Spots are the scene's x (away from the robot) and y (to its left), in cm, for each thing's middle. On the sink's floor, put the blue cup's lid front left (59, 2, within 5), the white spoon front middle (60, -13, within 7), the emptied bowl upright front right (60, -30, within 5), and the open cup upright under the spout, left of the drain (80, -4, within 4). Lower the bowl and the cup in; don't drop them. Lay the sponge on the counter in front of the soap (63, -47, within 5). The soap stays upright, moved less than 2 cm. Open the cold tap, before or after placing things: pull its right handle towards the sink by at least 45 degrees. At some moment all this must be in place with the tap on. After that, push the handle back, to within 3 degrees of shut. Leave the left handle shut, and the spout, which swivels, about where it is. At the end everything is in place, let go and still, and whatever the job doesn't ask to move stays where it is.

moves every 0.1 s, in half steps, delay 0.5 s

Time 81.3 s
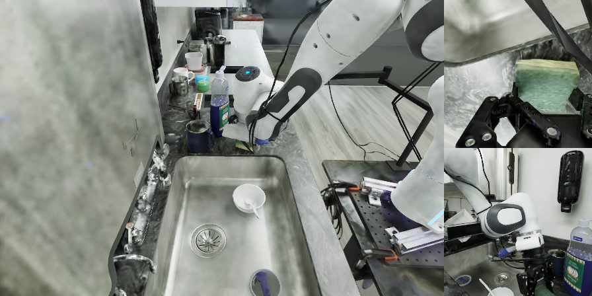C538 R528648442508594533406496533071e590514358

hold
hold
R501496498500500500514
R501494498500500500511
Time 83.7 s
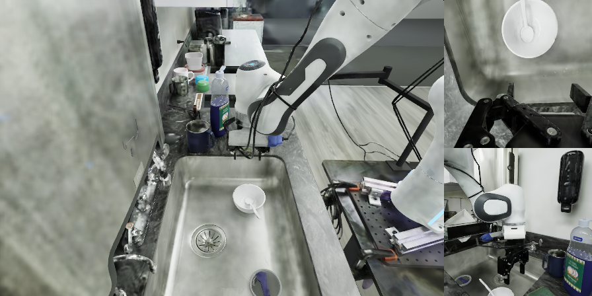C538 R526645410504600507400503508081e601503360

R532502422476486499500
R530500430479488498500
R531498437480490496500
R531498442481490497500
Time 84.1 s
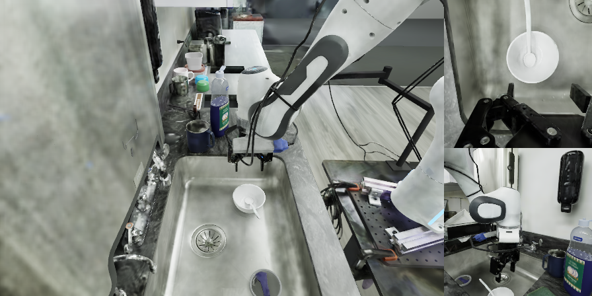C538 R527648398503600495400503499081e601502362

R529496450483492498500
R528496456486494497500
R529494463487496495500
R528492468487496495500
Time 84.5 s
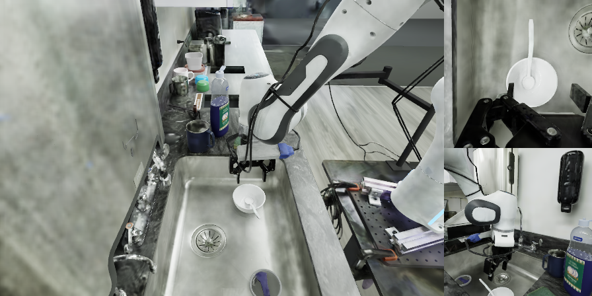C538 R528650387502599485400501491081e602502362

R528492469488496496500
R527494471488496496500
R528494469489496494500
R526494476491498495500
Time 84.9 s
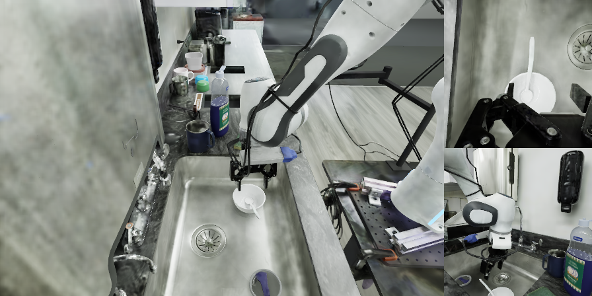C538 R528651380502598480401499486081e601502363

R525492482494500494500
R525492486494500494500
R526492489494500494500
R526492489494502494500
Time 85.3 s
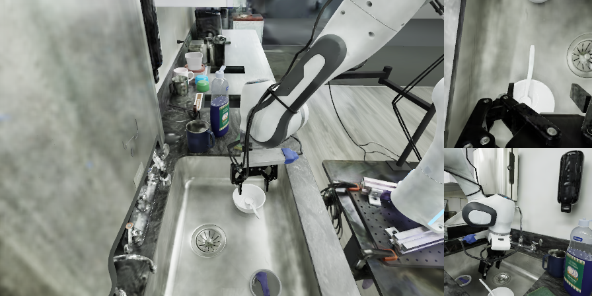C538 R528652377502597476401498483081e601502363

R525492491494502494500
R521492491
R514492494
R509492496
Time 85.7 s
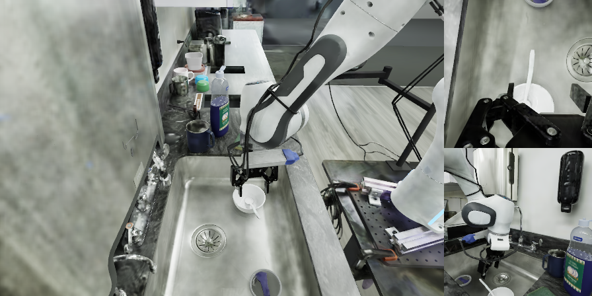C538 R529652376503597475402498482081e601502363

R503496499
hold
hold
hold
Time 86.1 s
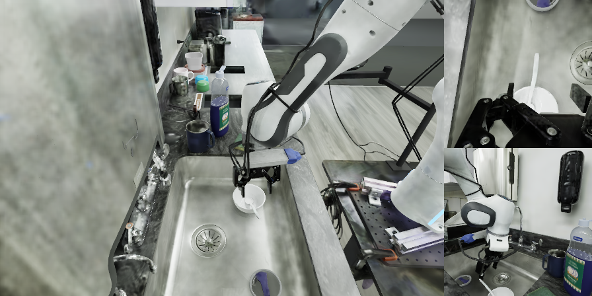C538 R531652375505596473402500483081e602502364

hold
hold
hold
hold
